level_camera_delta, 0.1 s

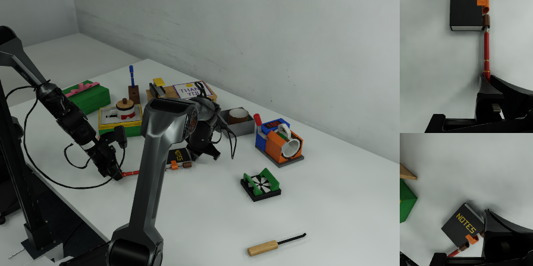R -17 721 983, -15 94 32, 79 30 -53, 0. L -242 722 900, 41 91 11, 24 1 -97, 14. Camera 738, 0 54 84, 100 1 0

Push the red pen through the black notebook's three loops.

R500500500 L506499502500500500486
